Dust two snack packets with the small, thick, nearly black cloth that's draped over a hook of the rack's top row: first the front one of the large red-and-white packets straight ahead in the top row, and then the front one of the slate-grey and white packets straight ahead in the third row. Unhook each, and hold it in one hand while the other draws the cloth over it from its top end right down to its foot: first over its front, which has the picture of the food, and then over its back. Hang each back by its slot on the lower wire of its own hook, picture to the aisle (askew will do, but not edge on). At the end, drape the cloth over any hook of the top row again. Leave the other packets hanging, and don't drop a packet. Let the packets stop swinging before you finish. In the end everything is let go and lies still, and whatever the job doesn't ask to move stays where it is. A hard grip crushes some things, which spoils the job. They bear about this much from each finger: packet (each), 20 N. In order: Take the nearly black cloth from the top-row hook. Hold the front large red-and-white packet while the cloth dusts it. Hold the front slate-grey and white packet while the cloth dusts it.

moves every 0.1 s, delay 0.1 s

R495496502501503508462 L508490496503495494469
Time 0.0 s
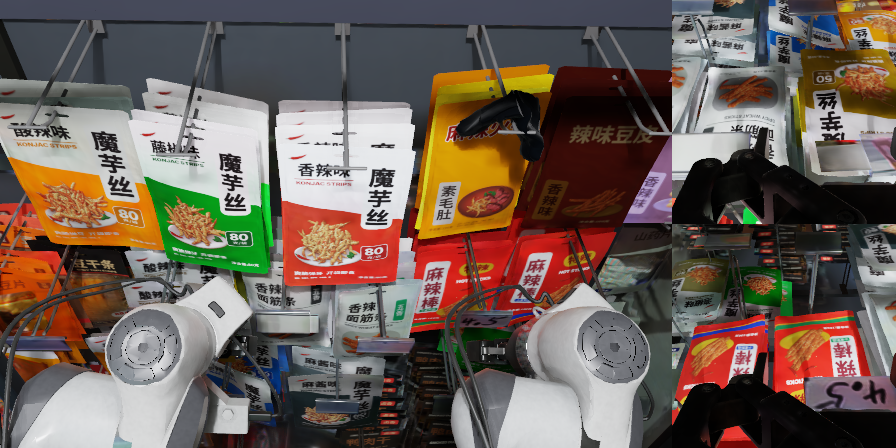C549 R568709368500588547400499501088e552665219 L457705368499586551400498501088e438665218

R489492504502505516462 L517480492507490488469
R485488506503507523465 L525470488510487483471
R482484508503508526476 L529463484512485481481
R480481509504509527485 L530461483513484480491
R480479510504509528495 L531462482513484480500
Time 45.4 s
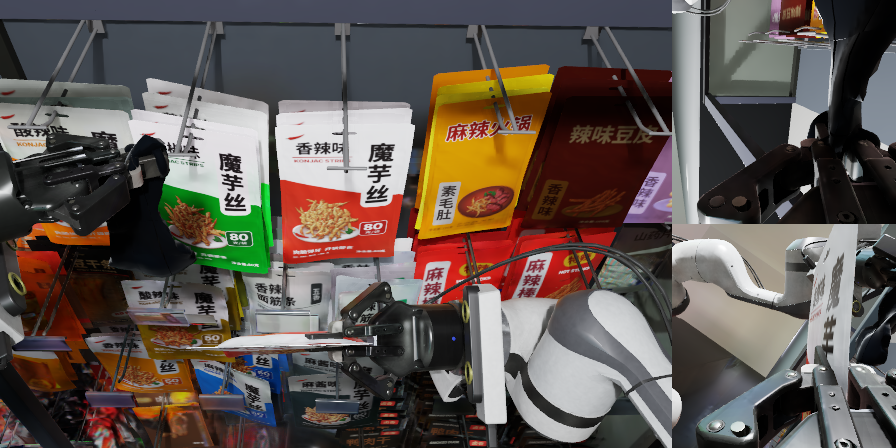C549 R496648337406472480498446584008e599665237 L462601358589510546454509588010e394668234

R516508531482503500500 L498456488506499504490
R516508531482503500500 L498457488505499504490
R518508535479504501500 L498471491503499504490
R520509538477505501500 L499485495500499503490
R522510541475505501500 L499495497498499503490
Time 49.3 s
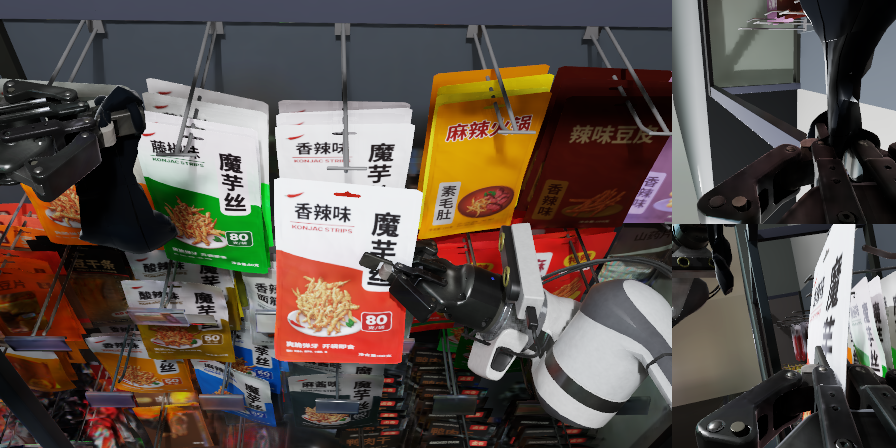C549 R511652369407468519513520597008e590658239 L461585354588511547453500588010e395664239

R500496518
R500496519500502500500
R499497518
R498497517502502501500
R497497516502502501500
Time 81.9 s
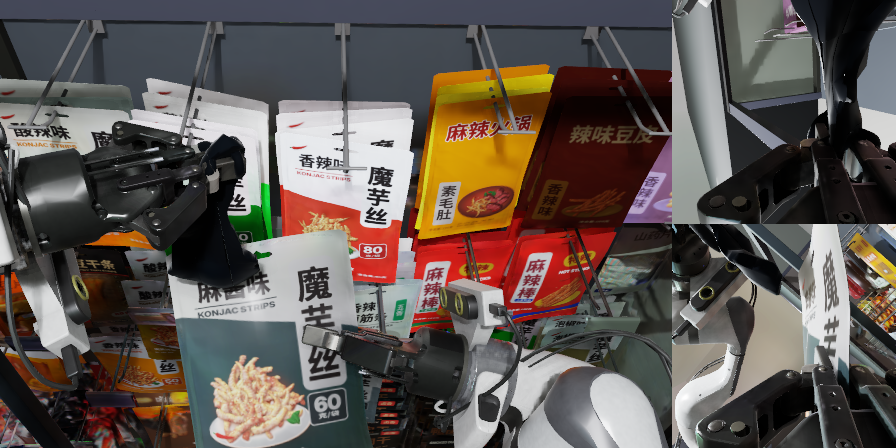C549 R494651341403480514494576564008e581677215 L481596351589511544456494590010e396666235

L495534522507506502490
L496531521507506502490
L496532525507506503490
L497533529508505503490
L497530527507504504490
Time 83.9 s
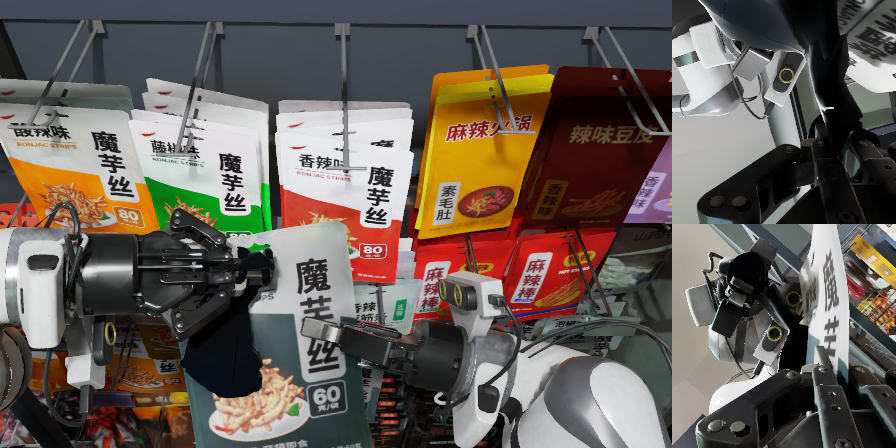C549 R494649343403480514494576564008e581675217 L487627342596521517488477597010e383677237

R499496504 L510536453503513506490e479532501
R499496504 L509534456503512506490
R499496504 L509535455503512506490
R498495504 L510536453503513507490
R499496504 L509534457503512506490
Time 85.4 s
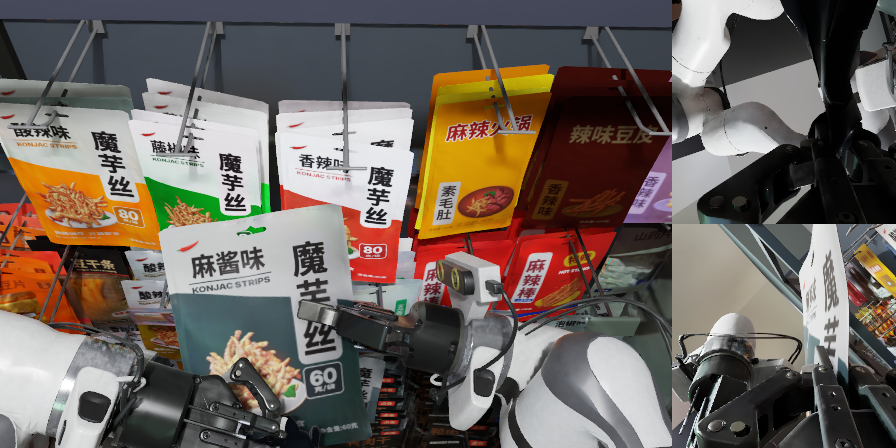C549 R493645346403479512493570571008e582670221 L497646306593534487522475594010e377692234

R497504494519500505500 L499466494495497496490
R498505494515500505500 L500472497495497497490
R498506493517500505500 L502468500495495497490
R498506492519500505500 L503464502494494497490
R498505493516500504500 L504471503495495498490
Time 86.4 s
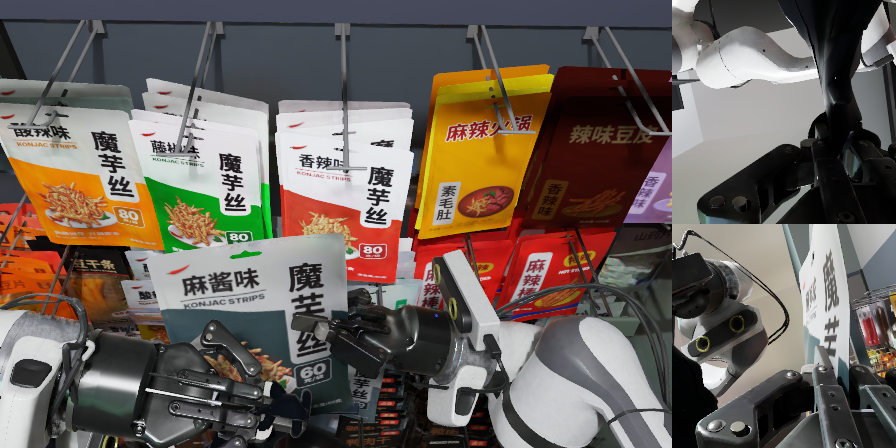C549 R491646343405468499489531594008e587665228 L496621304597521492512484598010e381686234

R498505492515500504500 L495471504496495498490
R498506492517500504500 L491469504496495499490
R497506492519499504500 L487467504496495499490
R497506492516499503500 L489473504497496500490
R497506493517499503500 L486471504496496500490
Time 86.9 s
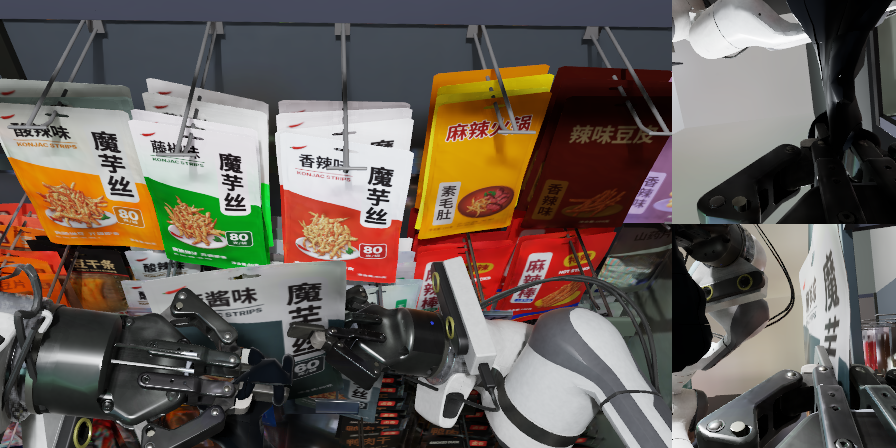C549 R490647341407463492488507599008e589662232 L493608305599516497505487599010e384682233

R496506492519499503500 L484469505496496500490
R497504493516499502500 L486476504496497501490
R497504493518499502500 L483474505496497501490
R497504492520499502500 L481471506496496501490
R497504493516499501500 L484478506496496502490
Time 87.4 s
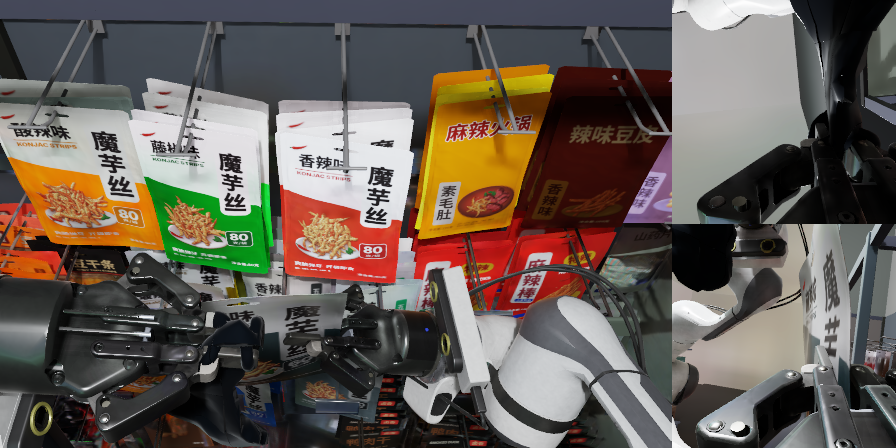C549 R489648339409462484489485598008e590659237 L488596305599512501500490600010e386678234

R497504493518499502500 L482475506496496502490
R496504492521499502500 L481472508496495502490
R497504493517498502500 L483479508497496503490
R497504493518498502500 L484482516496495503490
R497505492521498503500 L484485524496495503490
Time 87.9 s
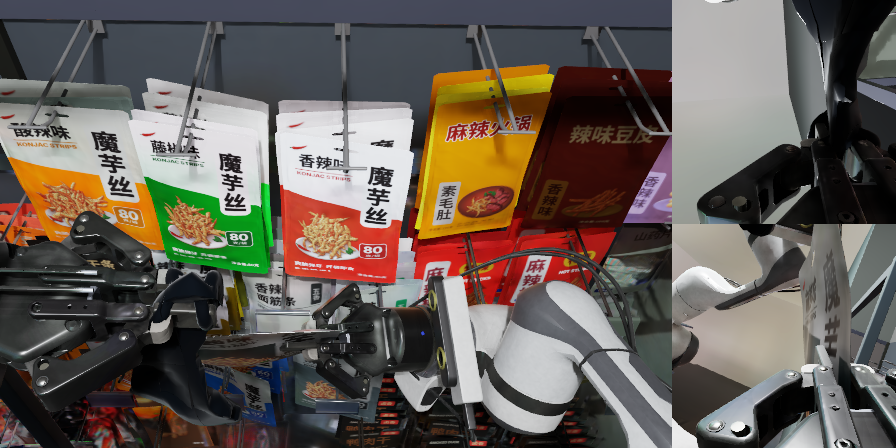C549 R488649337410463475490462592008e590656243 L482583306599509505495494600010e388673235

R496505491524499503500 L485491537496495503490
R496505491525499503500 L487496546496496503490
R497503492519499502500 L491501537497497503490
R498503492519498502500 L492503538498498503490
R498503491520498503500 L492504540499499503490
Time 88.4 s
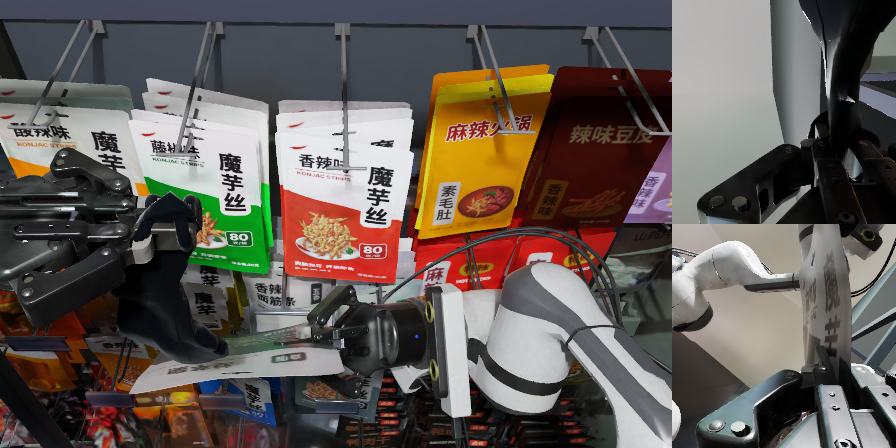C549 R487651335412467466493438578008e589653248 L479579318599508510490499599010e391667239

R499503492517498502500 L492504532500499503490
R499502494511499501500 L495519520499500503490
R500501495505499500500 L497534507498500503490
R501501495503499499500 L497536500498500503490e486518493
R501501494 L496546497498500502490e484527485
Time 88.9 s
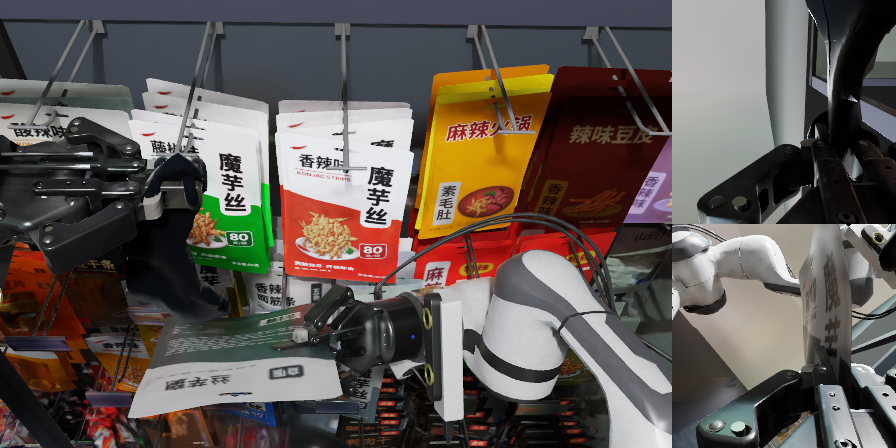C549 R486652334413471462495426568008e589651251 L478581328599509512488503599010e392665242

R501500494 L494553495497499501490
R501500495 L494547495
R501499496 L496549488497498500490
R501499497 L498550481496497500490
R501499498 L501549471495497500490
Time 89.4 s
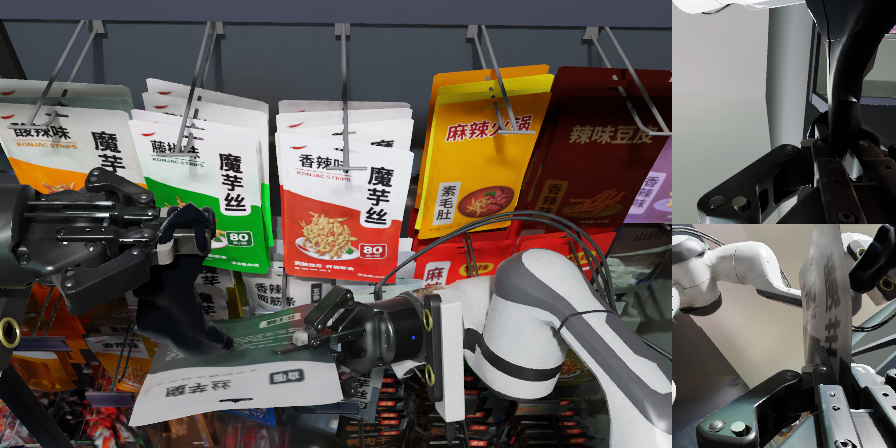C549 R486652334413472460494425566008e589651251 L478593326599510511489507599010e389671237

R501499498 L504546462493497499490
L504536467494497499490
L504534465493497498490
L505535464492497498490
L505530470493498498490
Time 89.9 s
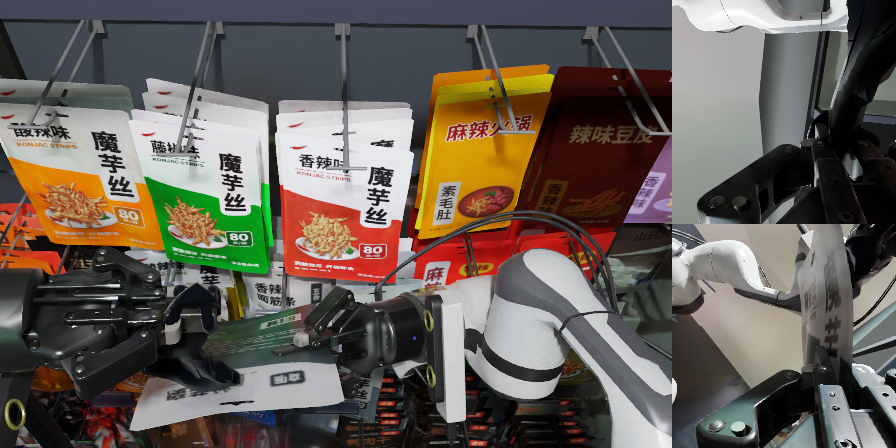C549 R487652333413472460493425566008e589651251 L479604316599511512486514598010e390682226

L506533468493497498490
L506534465492497498490
L505531470493498498490
L503525479495498499490
L501519488497499499490e507520486
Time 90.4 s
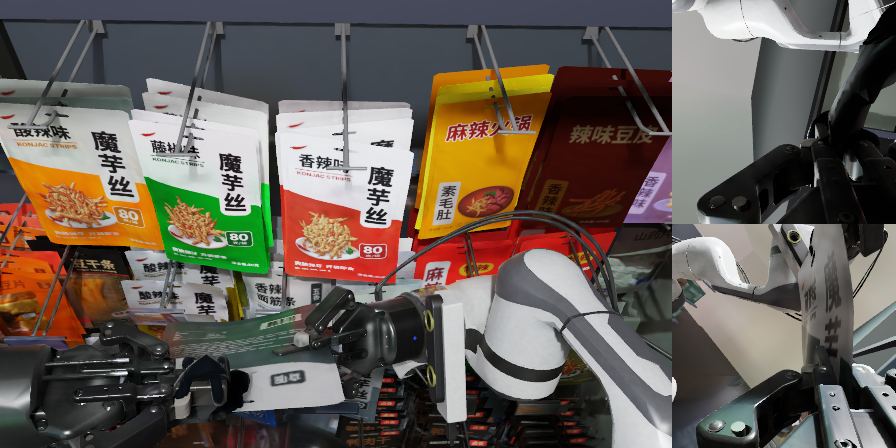C549 R487652333413472460493425566008e589651251 L481611305598511514484522596010e392692218

L498522507497498500490e508512490
L497527522497497500490
L496528524497497500490
R500499498 L495530531498496501490
R500496496 L494531536499495501490e511498493
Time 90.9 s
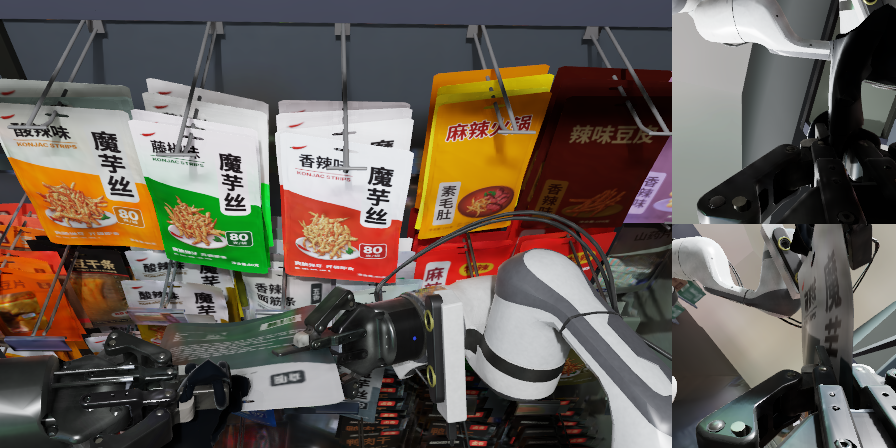C549 R487652333413472460493425566008e589651251 L481617308598511517481526595010e395695215

R501496496 L495528533499495501490e512497493
R501495495 L494530537499494502490
R500494494 L494530540499494502490
R500495495 L495528535499495502490
R501492493 L495533538499495502490
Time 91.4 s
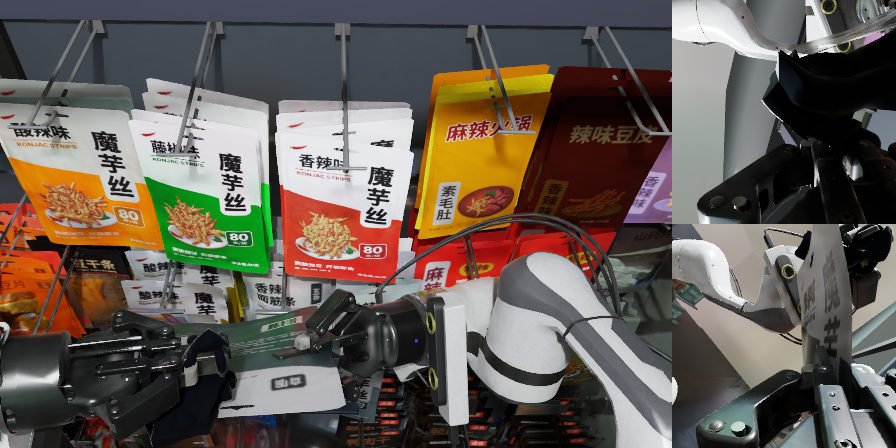C549 R487651332413472459493425566008e590652249 L479623319597511523475528593010e398693214

R501491493 L495537542499495503491e512489498
R501491494 L496535536500495503490e513490497
R501492495 L496535538499495503491
R501492496 L495534539499494503490
R501494498 L496530532499496502490
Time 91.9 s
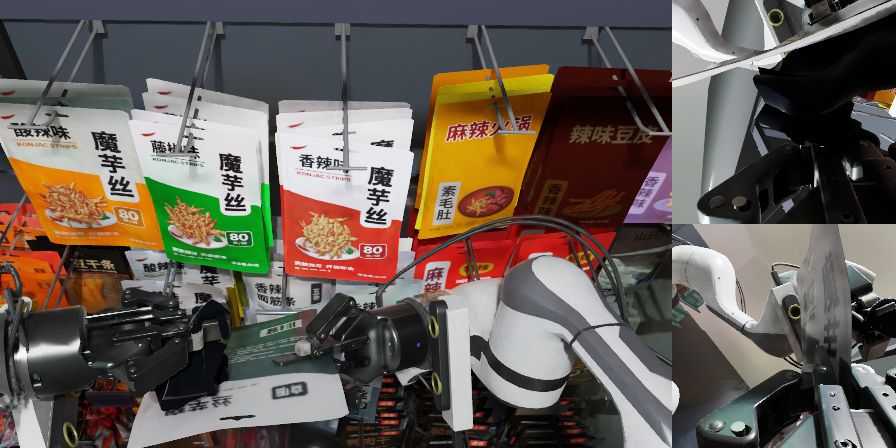C549 R487649329414472458492425566008e591654247 L477631333595512528469530590010e401689214

R500494498 L496531534499496502490
R500494498 L495532536499495502490
R500495499 L496529531499496502491
R500494499 L496530532499496503490
R499495499 L496529532499496503491
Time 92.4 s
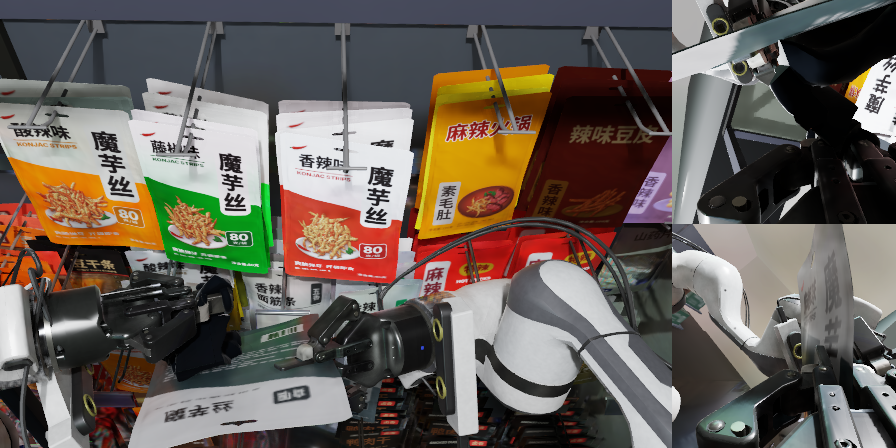C549 R488647326414473458492425566008e593656245 L475639345593514534463533587010e402684216

R499495499 L495528531499496503490
R499496501 L497523522500497502491
R499496502499503501500 L498521518
R499497502499503500500 L498519515500498502490
R498498502 L498518514
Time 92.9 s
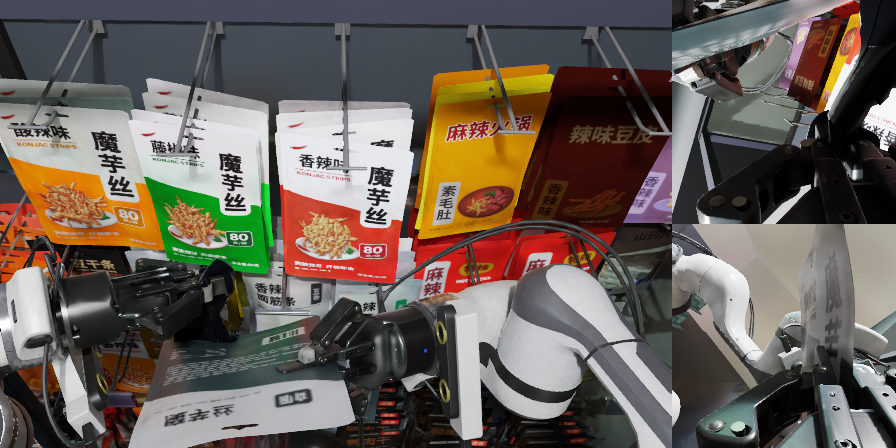C549 R489646325414472458492425566008e593657243 L473645355591516538459534585010e403679219

R498498502 L499517512
R498498503 L500516510501499501490
R498498503499503500500 L500514509
R498498503499503500500 L501513508
R498498503499503500500 L501513507500500501491
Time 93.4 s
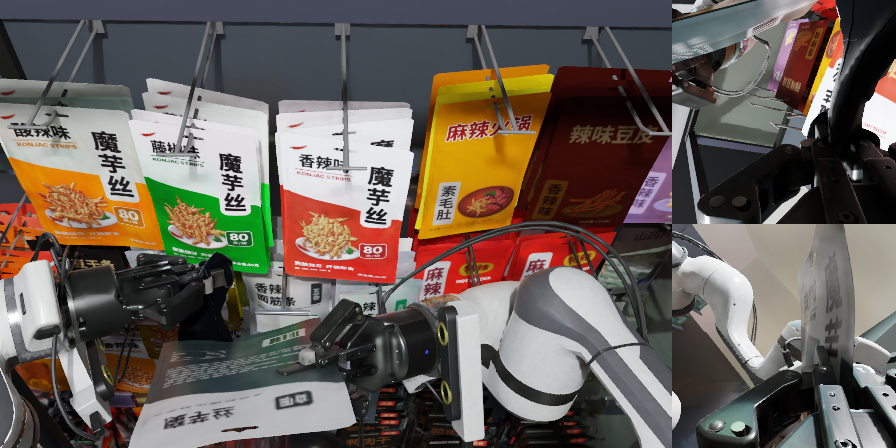C549 R489645324414473457491425566008e593658243 L472648359590517541456534583010e403676220

R498499504499503500500 L502512506
R498499504499503501500 L502511504
R498499505499503501500 L502509502
R497499505500503500500 L502508500
R498500504 L502507499
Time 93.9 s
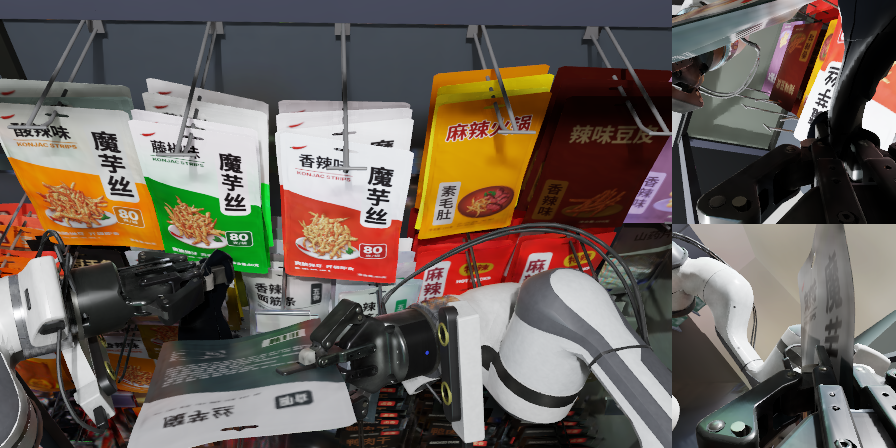C549 R489645324414472458492426566008e593658242 L472649361589518542455535582010e403675221

R498500502 L503506499
L503506499
L503504499
L502502498
L501500498
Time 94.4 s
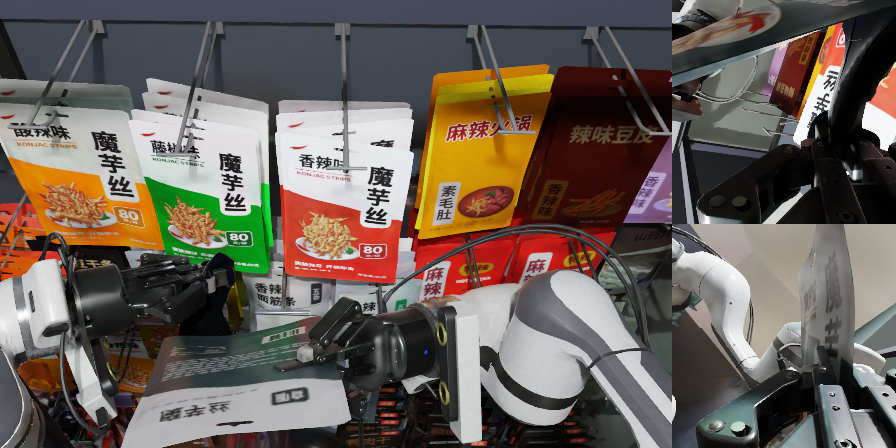C549 R488645325413472460493426566008e592658241 L472651362589518541455534583010e403675221

L501499498
L500498498
L500498498
L500499498
L499499498
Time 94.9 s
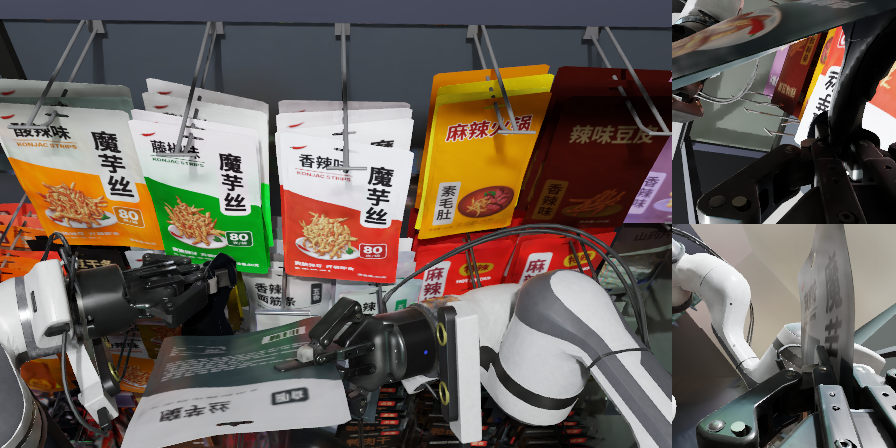C549 R488645325413472460493426566008e592658241 L473651362590518541456533583010e402675221

hold
hold
hold
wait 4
R512509502497500502500 L493489500
R524518504494500503500 L487479500
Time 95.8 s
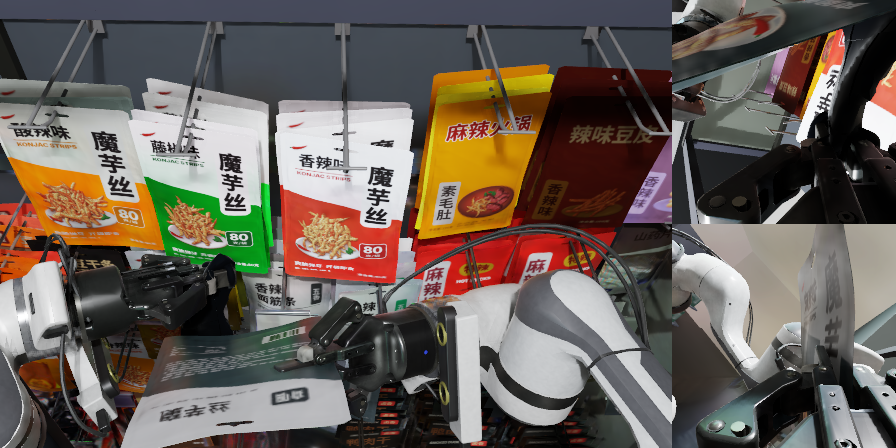C549 R488645325413472460493426567008e592658241 L473651361590517541456533583010e402676221

R535526506491499504500 L480469500
R532523502493499503500 L483472499
R534524500493498503500 L483471499
R536526498493498502500 L483470500498501502490
R540529499491497503500 L481467501498502503490
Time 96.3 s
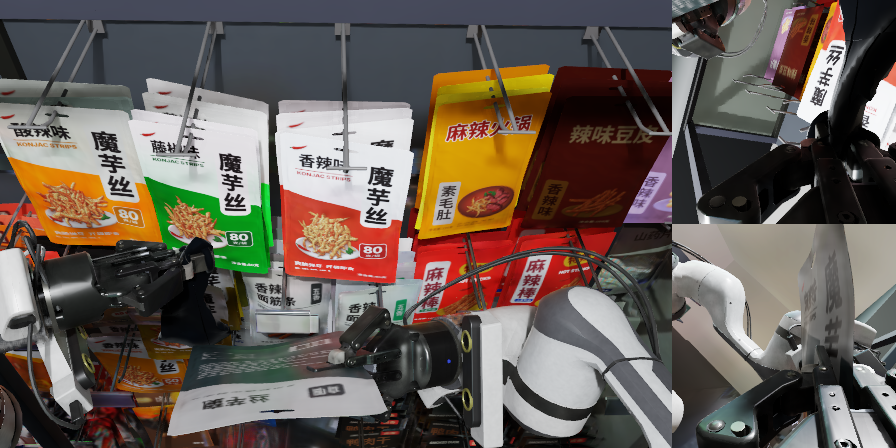C549 R497652328414465464497432574008e594659240 L467642361589514542455533583010e402676221

R533523499492498502500 L485474503497502503490
R534524500492497502500 L489472503499502504490
R535526501491497502500 L492469503500501504490
R540529503489497502500 L493465502502501505490
R532524503491497501500 L495472502501501505490
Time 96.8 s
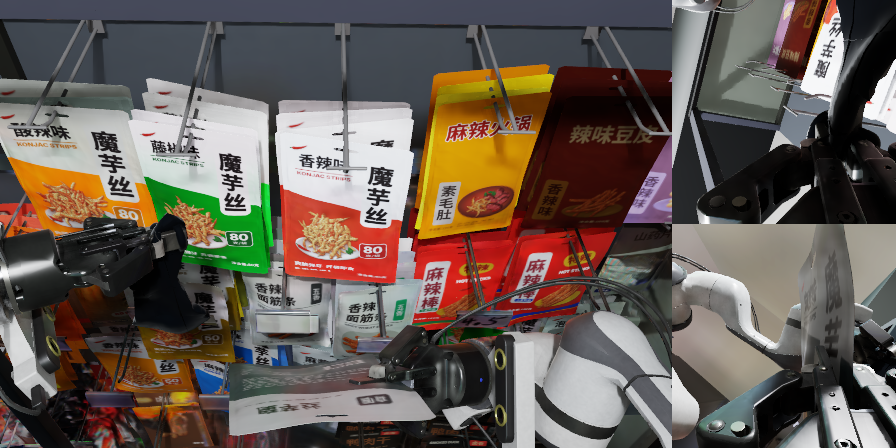C549 R509661329415458468500439579008e595661240 L461630360590512543455531584010e401674223

R533524503490497501500 L499470500502501506491
R535526503490496501500 L502467499503501506490
R540530504488496502500e490481521 L504462498505501507490
R533525504490497502500e490482520 L504469499503501506490
R534526505490497501500 L505469499503500506490
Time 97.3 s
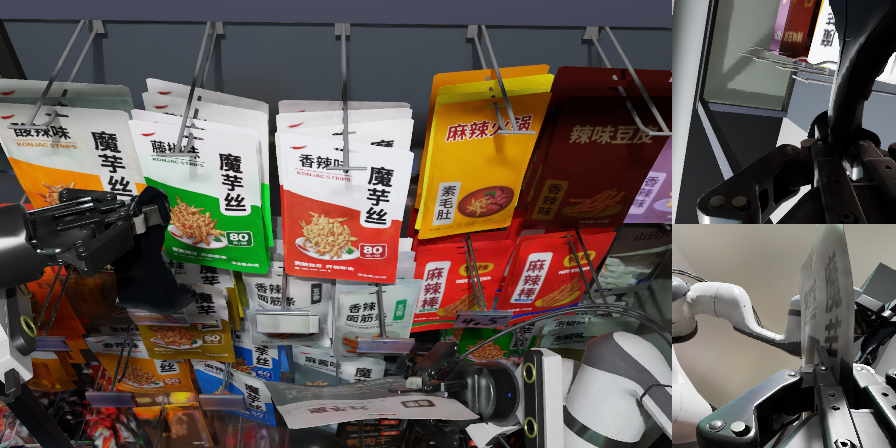C549 R521670331418451472502448586008e595659242 L459618358589511544455524586010e400672225

R536528505490497501500 L505467499504500506490
R541531505489497501500 L505462498505500507490
R534524505492497501500 L505469500504500507490
R521531505496499499500 L506466500504500507490
R509538504500500497500 L506463499505500507490
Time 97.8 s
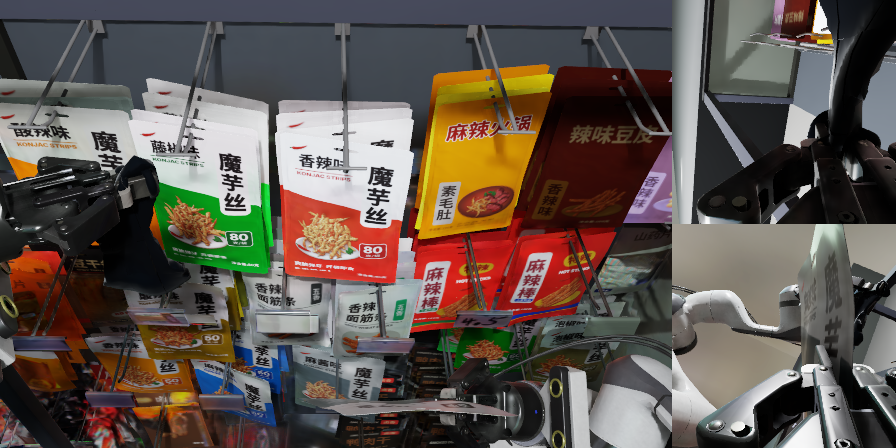C549 R532679333420444479505460591008e595655249 L459606356589509546454515587010e401669228

R503543503503501497500 L507460499506500507490e502481519
R496547504504503496500e498482550 L507459498506500507490e502481520
R492549505506504495500e498484550 L507458499506500507491
R488552505507505493500 L507457499506500507490
R491541504505504494500 L507467501504500506490
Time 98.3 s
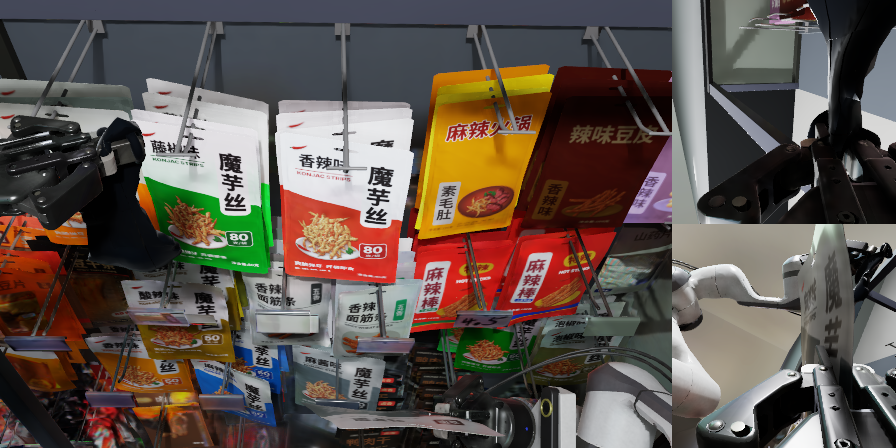C549 R531693334418445482510456589008e597653260 L459591353588507547453505588010e400666232

R491541503506504494500 L508480503502500506490
R491543503506505494500 L508492505500500505490
R489548502507506494500 L507498505499500505490
R492538501506504495500 L507500504498500505490
R491538500506504496500 L507500503498500505490
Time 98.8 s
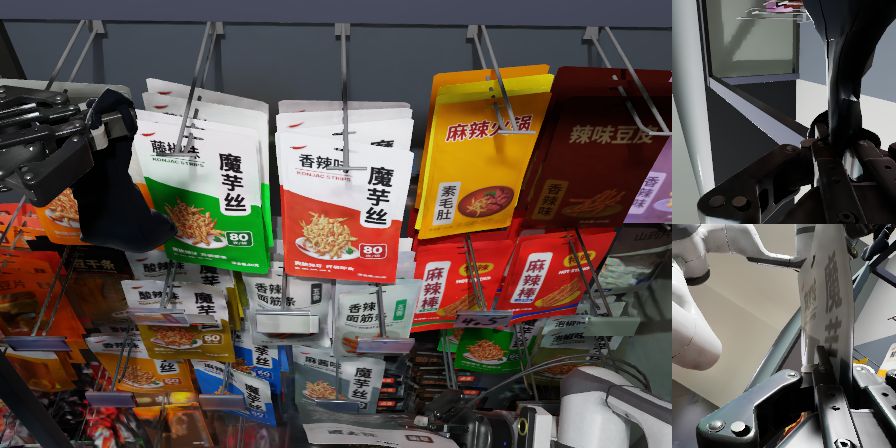C549 R526708337414451486515450585008e600652272 L459585353588506548452500588010e400663234

R490541500507504496500 L506499503499500504490
R488546500508505496500 L504499503
R491535498506504498500 L502500502
R491533499505504499500
R492536500505504499500
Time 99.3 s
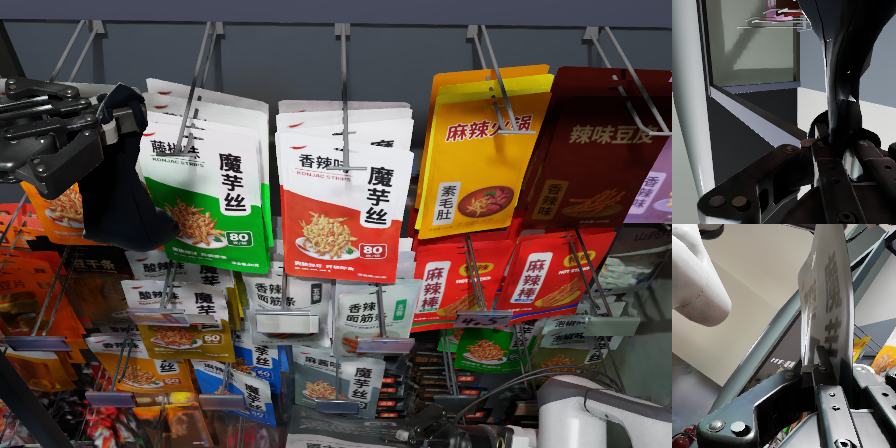C549 R520723338410457490518443580008e606656280 L461585354588510547453499588010e402661236

R490541502505505498500 L498501498
R493532501504504499500 L498501498
R493532503499503500500 L499501498
R494536505494502499500 L499501498
R493543506490502499500 L499501498
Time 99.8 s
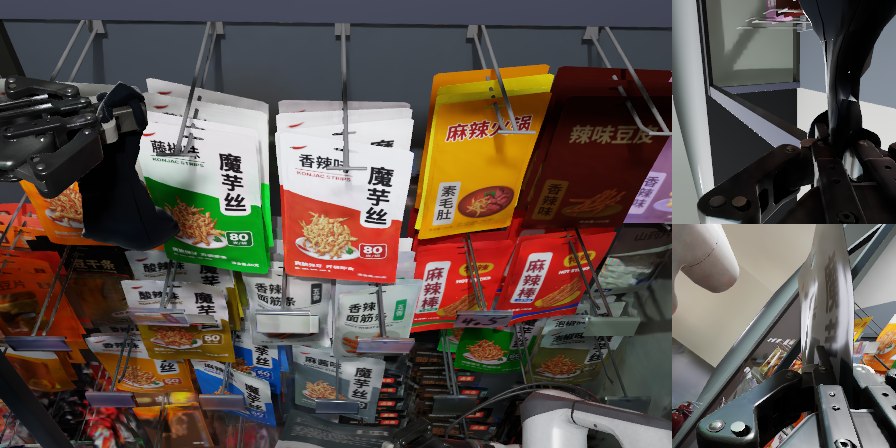C549 R516737339408461496521442578008e614664285 L461585354587510547453499588010e402661236

R495534505492501500500 L499501498
R495535507492501500500 L499501499
R496539509491502499500 L499502499
R496545511489502498500 L499502499
R498536510491501499500 L500502500
